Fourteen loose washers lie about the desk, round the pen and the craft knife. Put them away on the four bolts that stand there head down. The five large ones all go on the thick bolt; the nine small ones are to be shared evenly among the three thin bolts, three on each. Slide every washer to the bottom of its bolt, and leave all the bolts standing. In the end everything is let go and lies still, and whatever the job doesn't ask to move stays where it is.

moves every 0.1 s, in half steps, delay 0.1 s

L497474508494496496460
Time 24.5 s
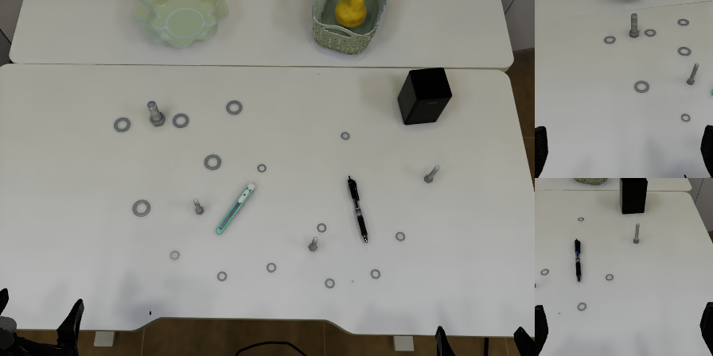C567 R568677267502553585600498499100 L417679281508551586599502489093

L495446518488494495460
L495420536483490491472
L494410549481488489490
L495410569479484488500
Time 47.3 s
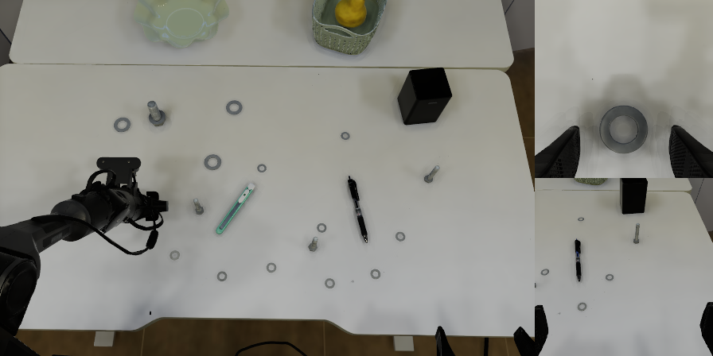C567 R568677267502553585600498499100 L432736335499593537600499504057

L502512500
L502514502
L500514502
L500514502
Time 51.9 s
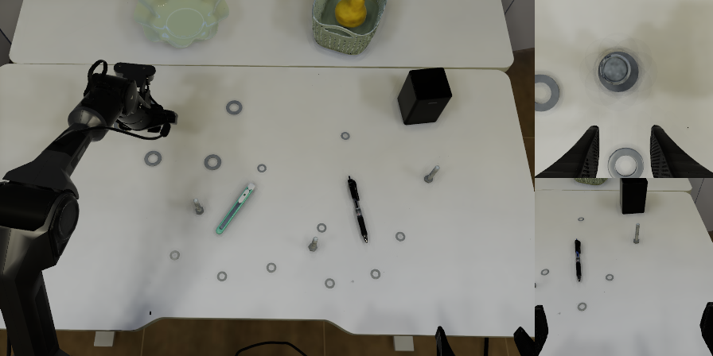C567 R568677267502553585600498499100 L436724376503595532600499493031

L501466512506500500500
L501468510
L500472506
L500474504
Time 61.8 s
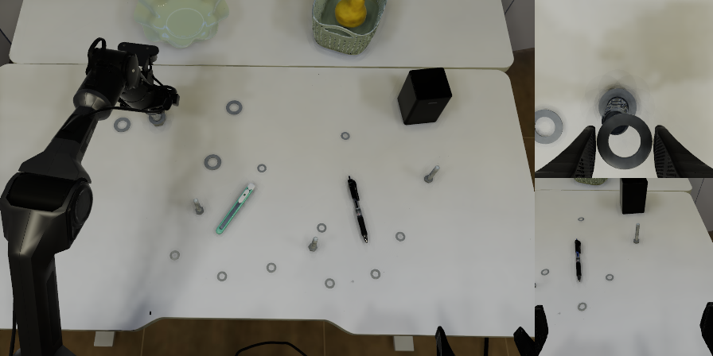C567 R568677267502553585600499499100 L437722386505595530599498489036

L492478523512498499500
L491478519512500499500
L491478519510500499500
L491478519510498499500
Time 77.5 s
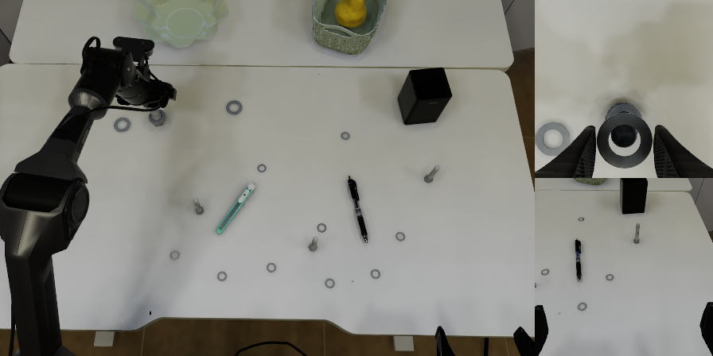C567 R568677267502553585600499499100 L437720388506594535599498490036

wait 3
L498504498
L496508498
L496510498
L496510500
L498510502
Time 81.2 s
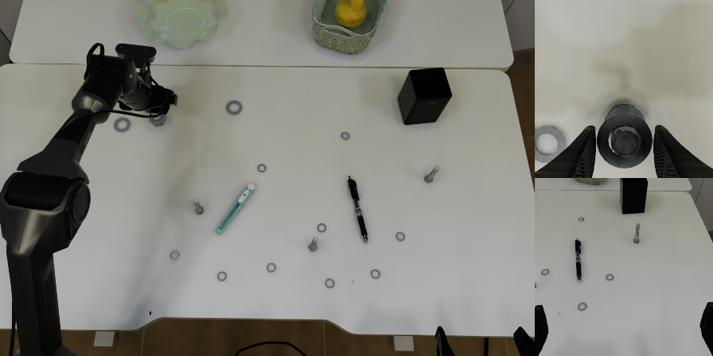C567 R568677267502553585600499499100 L436727388506594535599498490036

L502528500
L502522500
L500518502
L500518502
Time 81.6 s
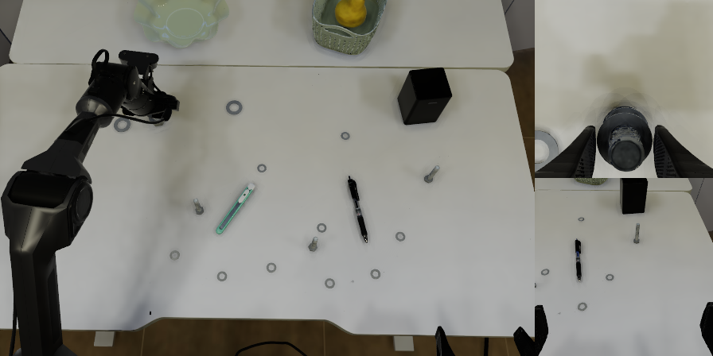C567 R568677267502553585600499499100 L436730388506594534599498490036

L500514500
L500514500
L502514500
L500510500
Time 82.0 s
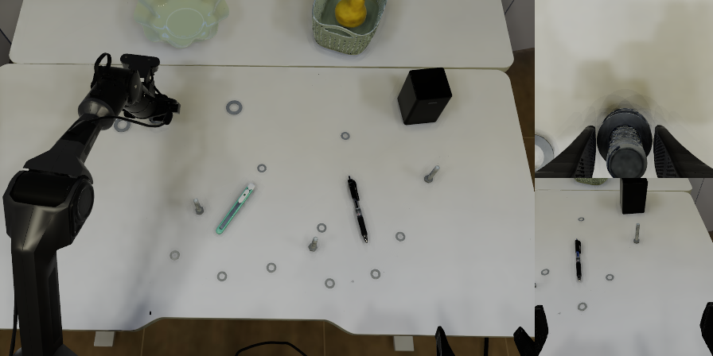C567 R568677267502553585600499499100 L436733388506594535599498490036

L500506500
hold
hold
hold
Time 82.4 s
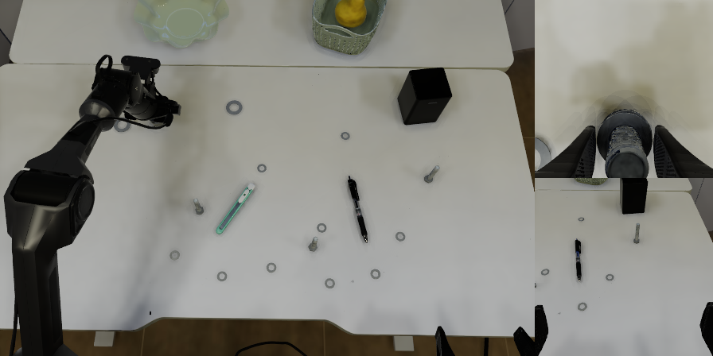C567 R568677267502553585600499499100 L436734388506594534599498490036

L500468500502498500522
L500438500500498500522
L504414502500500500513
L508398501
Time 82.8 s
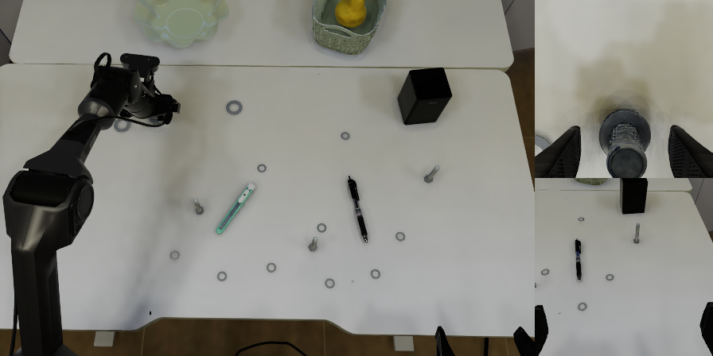C567 R568677267502553585600499499100 L436729388506594534599498490057

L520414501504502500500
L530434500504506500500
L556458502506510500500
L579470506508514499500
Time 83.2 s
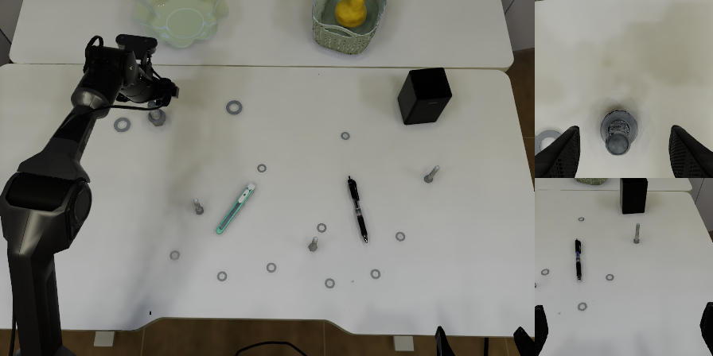C567 R568677267501553585600499499100 L440718390507593537599498487057

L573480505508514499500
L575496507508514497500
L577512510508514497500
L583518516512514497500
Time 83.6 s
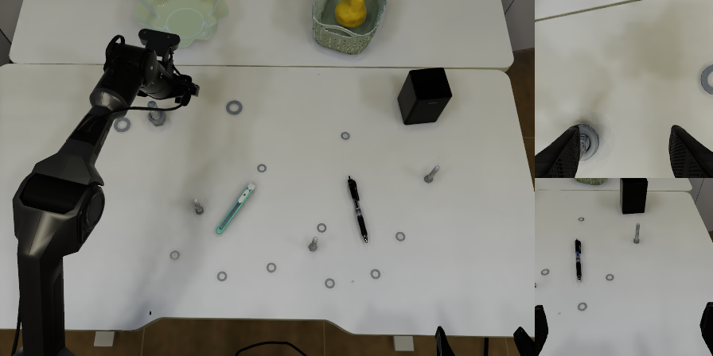C567 R568677267501553585600499499100 L451717391511591540598498480057

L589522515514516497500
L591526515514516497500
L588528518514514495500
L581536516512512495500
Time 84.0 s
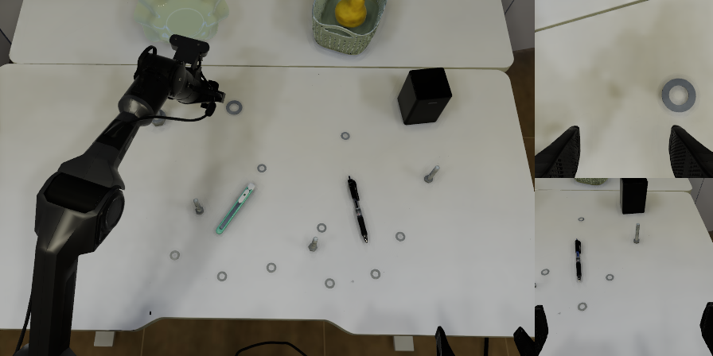C567 R568677267501553585600499499100 L467724394517588545595497470057

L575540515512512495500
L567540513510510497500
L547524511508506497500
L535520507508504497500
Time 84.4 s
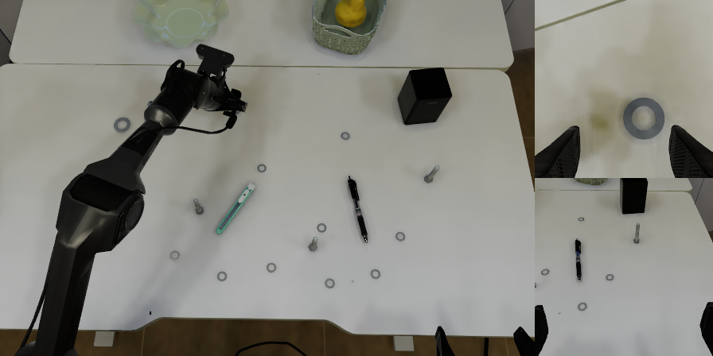C567 R568677267501553585600499499100 L475732395520586547594498465057

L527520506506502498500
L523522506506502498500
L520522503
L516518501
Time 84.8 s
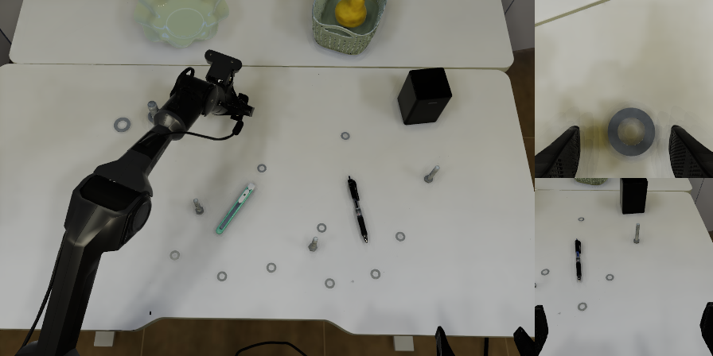C567 R568677267501553585600499499100 L478736396521585549593498464057

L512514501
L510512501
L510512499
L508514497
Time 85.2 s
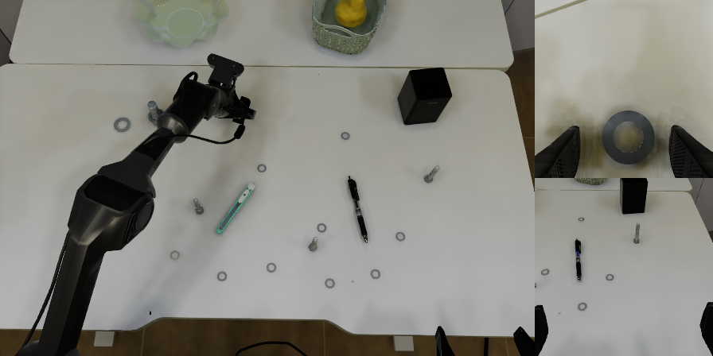C567 R568677267501553585600499499100 L478738396521584549593498464057

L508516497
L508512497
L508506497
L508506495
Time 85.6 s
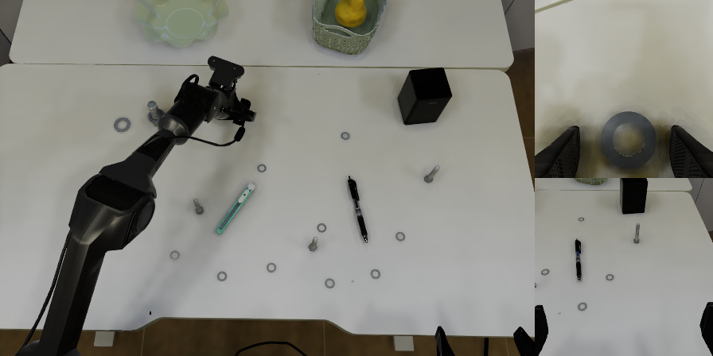C567 R568677267501553585600499499100 L478739397521584550593498464057

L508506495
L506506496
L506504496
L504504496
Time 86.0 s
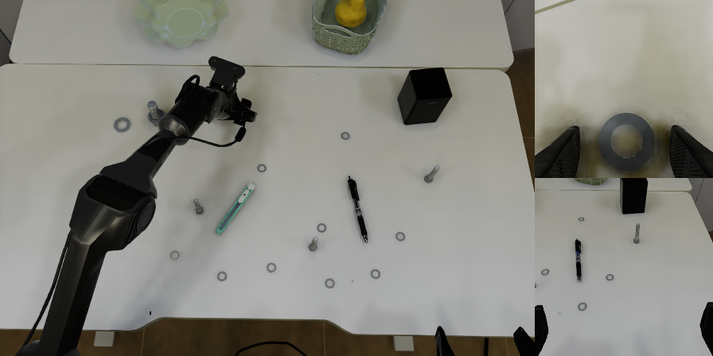C567 R568677267501553585600499499100 L479739397521584550593498464057

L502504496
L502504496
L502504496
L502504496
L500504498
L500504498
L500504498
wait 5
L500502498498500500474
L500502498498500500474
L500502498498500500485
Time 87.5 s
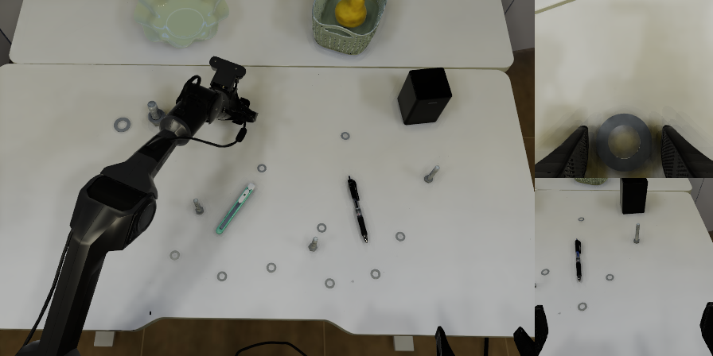C567 R568677267501553585600499499100 L479739397521584550593498464036

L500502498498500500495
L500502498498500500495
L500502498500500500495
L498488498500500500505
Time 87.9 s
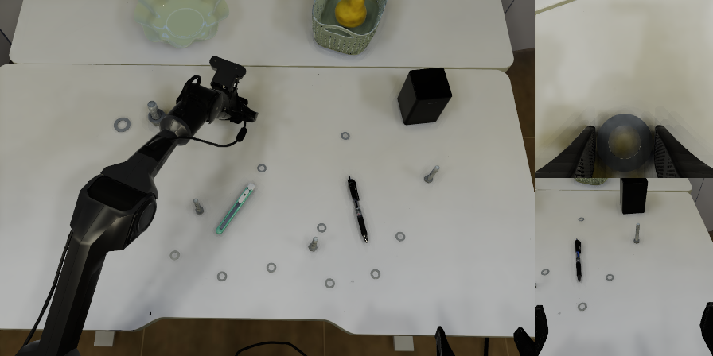C567 R568677267501553585600499499100 L479739396521584549593498464036

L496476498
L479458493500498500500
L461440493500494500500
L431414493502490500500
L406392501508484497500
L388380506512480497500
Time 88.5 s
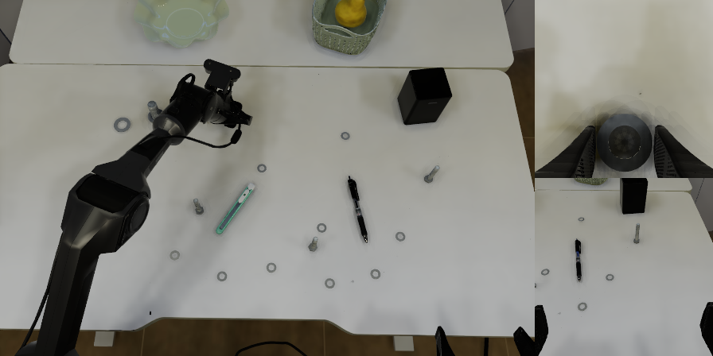C567 R568677267501553585600499499100 L472734391518587545594497467036

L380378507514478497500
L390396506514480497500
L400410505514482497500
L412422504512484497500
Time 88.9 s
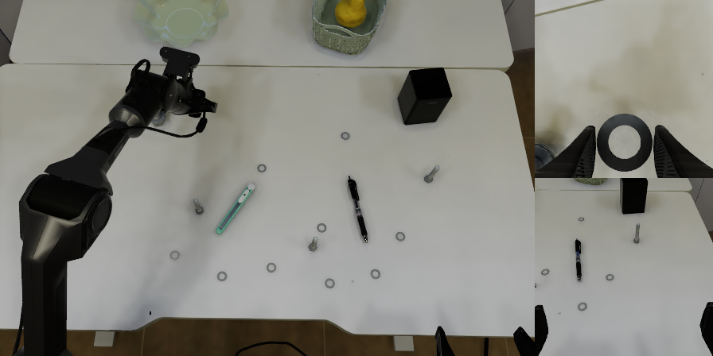C567 R568677267501553585600499499100 L452722389512587547598498479036

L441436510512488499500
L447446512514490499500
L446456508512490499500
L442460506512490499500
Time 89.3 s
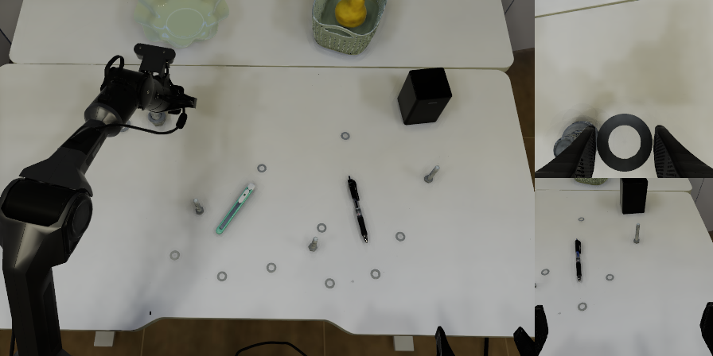C567 R568677267501553585600499499100 L446720387510588547599497483036

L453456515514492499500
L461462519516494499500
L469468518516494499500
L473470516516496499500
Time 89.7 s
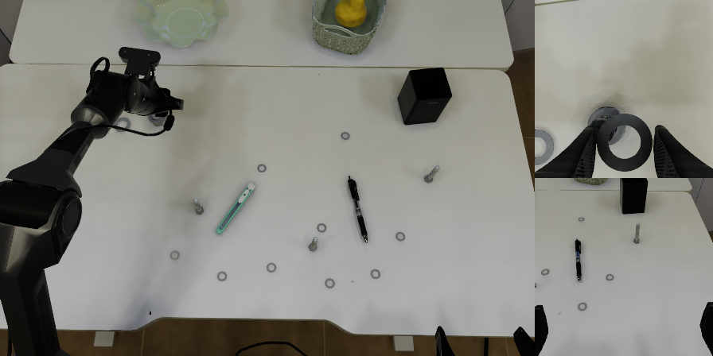C567 R568677267501553585600499499100 L440721386508588547599497488036

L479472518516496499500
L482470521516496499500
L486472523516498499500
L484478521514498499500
